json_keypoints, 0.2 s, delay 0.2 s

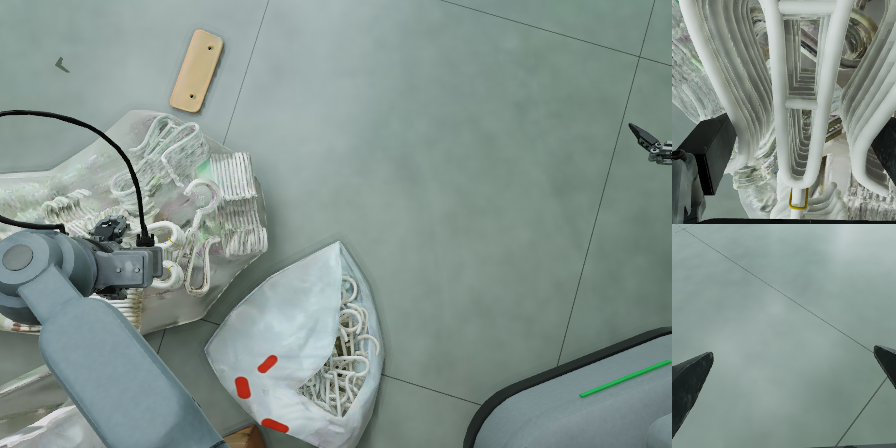R 428 -217 244, 82 11 -57, 12 -99 -1, 101. L 525 662 284, 12 5 -99, -93 37 -9, 74. Camera 394 368 1111, 6 -3 -100, -38 -93 0
{"right": {"points": [329.7, -230.2, 311.8, 420.1, -157.1, 244.3, 435.2, -277.5, 243.1]}, "left": {"points": [510.1, 656.5, 403.1, 481.0, 679.8, 279.7, 568.1, 645.1, 288.5]}}

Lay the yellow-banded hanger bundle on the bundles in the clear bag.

{"left": {"points": [509.8, 657.4, 403.1, 468.0, 685.6, 278.5, 580.3, 641.1, 289.8]}}
